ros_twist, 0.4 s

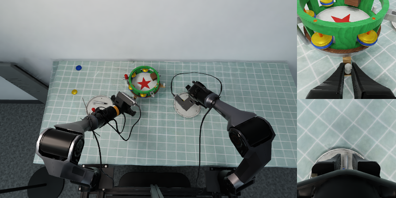R 382 -200 45, 24 -28 -93, -78 -63 -1, 22. L 358 142 69, 64 -50 -59, -61 -79 0, 11. Camera 36 50 851, 39 1 -92, 2 -100 0

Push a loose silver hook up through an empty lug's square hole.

right_twist: {linear: {x: 0.000, y: 0.000, z: 0.000}, angular: {x: 0.00, y: 0.00, z: 0.00}}
right_gripper: {position: 0.022}
left_twist: {linear: {x: 0.020, y: 0.023, z: 0.001}, angular: {x: 0.00, y: 0.00, z: -0.15}}
left_gripper: {position: 0.011}
